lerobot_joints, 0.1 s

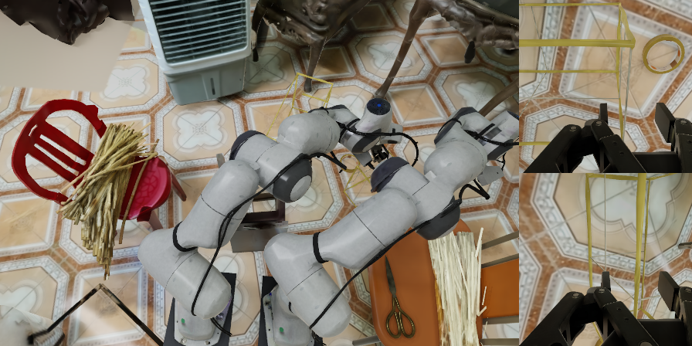R joints -51 60 1 -54 -1 94 -84, 437 -675 263, -22 26 -94, -51 79 34, 51. L joints -34 53 -15 -76 10 144 6, 560 -440 265, 12 -26 -96, 84 54 -4, 51. Camera -155 -40 1311, 49 3 -87, 8 -100 1
{"right_j1.pos": -51.1, "right_j2.pos": 59.7, "right_j3.pos": 1.1, "right_j4.pos": -54.3, "right_j5.pos": -0.9, "right_j6.pos": 93.8, "right_j7.pos": -84.3, "right_grip.pos": 58, "left_j1.pos": -34.0, "left_j2.pos": 52.9, "left_j3.pos": -15.0, "left_j4.pos": -76.3, "left_j5.pos": 10.4, "left_j6.pos": 143.6, "left_j7.pos": 6.5, "left_grip.pos": 57}

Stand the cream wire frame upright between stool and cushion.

{"right_j1.pos": -51.4, "right_j2.pos": 57.2, "right_j3.pos": 1.3, "right_j4.pos": -64.2, "right_j5.pos": -1.1, "right_j6.pos": 100.8, "right_j7.pos": -85.1, "right_grip.pos": 47, "left_j1.pos": -35.6, "left_j2.pos": 58.8, "left_j3.pos": -14.0, "left_j4.pos": -71.0, "left_j5.pos": 10.6, "left_j6.pos": 145.2, "left_j7.pos": 6.0, "left_grip.pos": 48}
